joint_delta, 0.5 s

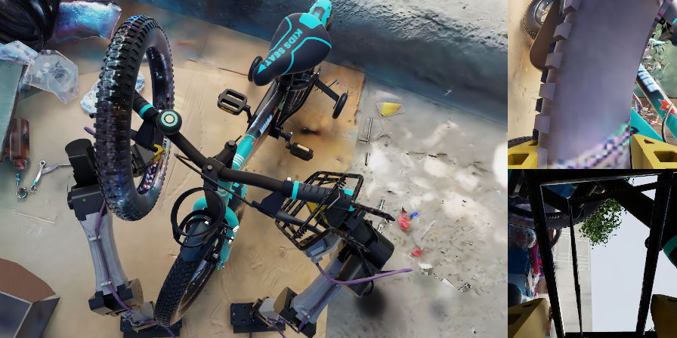R joints -38 100 131 63 -79 -9, 286 -201 666, 60 78 19, -30 0 96, 62. L joints 14 108 118 -48 72 -50, 453 130 404, 47 -86 -19, 2 -20 98, 46. Camera 156 -3 1309, 27 -13 -95, -3 -99 13

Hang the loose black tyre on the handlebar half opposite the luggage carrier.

R500495492502501487459 L500497495507506502454
